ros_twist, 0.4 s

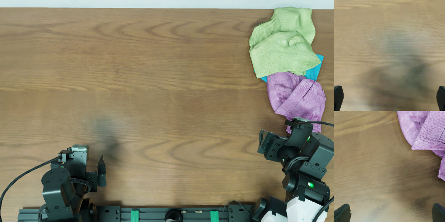R 224 -296 103, 71 0 -70, -18 -97 -18, 77. L 160 251 111, 78 -1 -62, -6 -100 -5, 90. Camera 20 36 908, 33 -2 -94, -1 -100 2

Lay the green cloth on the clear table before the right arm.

right_twist: {linear: {x: 0.085, y: -0.068, z: 0.026}, angular: {x: 0.31, y: 0.11, z: -0.14}}
right_gripper: {position: 0.065}
left_twist: {linear: {x: 0.000, y: 0.000, z: 0.000}, angular: {x: 0.00, y: 0.00, z: 0.00}}
left_gripper: {position: 0.090}
